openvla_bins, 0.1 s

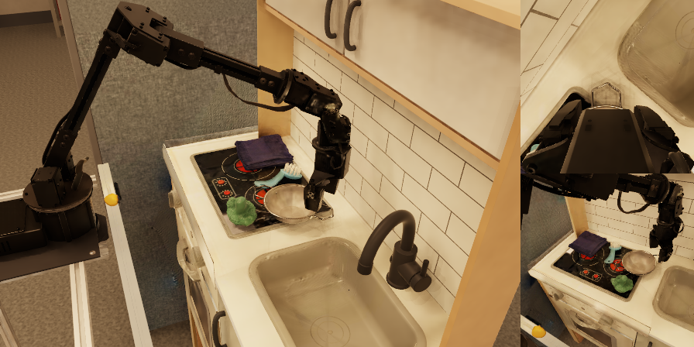R 98 33 773, -1 83 56, -48 49 -73, 56. Camera 592, 0 -83 -56

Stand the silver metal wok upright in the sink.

128 130 128 128 128 128 255
